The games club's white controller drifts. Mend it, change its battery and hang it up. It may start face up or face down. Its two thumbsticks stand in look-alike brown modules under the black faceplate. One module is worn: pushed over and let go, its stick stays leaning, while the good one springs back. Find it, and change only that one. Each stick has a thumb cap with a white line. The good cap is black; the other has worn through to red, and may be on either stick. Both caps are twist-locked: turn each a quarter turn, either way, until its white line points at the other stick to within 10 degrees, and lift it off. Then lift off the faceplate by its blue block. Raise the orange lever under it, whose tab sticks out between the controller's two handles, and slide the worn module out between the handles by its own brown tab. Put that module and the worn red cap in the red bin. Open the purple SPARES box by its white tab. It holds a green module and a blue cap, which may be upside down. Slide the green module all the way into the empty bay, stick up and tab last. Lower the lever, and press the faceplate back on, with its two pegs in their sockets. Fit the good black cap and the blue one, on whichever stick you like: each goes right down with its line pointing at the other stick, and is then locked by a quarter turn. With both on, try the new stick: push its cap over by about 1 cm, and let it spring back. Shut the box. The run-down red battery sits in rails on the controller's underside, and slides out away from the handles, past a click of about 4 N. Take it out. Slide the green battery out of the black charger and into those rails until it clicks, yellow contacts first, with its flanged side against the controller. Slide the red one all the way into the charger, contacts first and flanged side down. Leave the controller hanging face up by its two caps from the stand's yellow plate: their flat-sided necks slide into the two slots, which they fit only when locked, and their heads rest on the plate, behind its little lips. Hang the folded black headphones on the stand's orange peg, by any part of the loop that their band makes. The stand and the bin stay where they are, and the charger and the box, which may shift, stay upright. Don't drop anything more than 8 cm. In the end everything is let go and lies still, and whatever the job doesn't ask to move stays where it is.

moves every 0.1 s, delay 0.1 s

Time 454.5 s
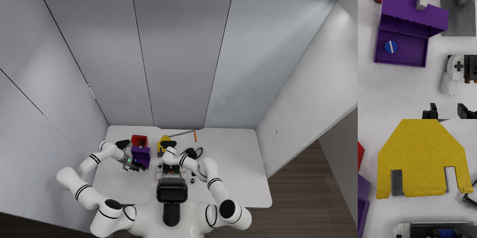C556 R493817376500597524600500501024e539732330 L447799356537593500593463500037e388713312

R502507500
R502508500
R501508499e499494504
R501508499e500493505
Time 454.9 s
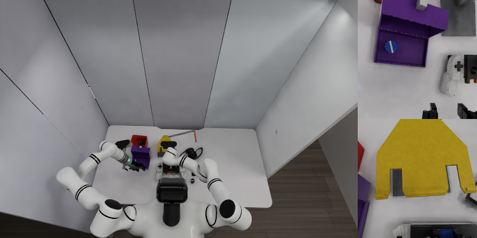C556 R493820376500597524600500501024e539732329 L447799356537593500593463500037e388713312

R500503501
R501503501
R501505500
R501505500
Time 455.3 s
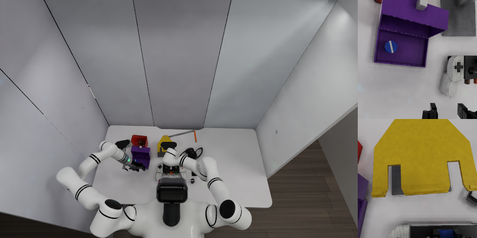C556 R493822376499597524600500501024e539731330 L447799356537593500593463500037e388713312

R501503500e499495503
R501502500e499495503
R501502500
R501502500
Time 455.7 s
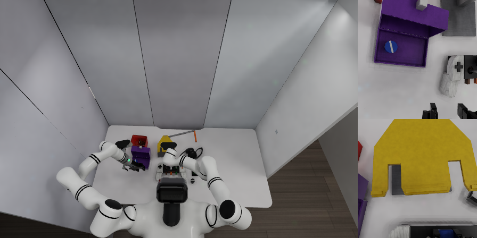C556 R493822376500597524600500501024e539730331 L447799356537593500593463500037e388713312

R501502500
R501502500
R501502500
R501502500
R501502500
R501502500
R501502500
R501502500
R501502500
R501502500
R501502500
R501501499499500500515 L493506505503506502500
R501501499499500500515 L487511510506512504500
R501491497500500500510 L476521519510521508500
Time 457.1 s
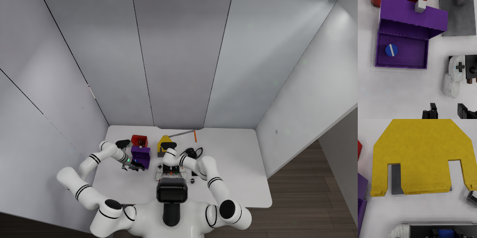C556 R493822375500597524600500502027e539730331 L446800357536593500593464496037e388714313

R500482496 L469528526513530510500
R510480501499500501500 L466530528512532511500
R518481505498501502500e526487513 L468530528511532512500
R535484509496501505500e547490511 L472527526509529511500
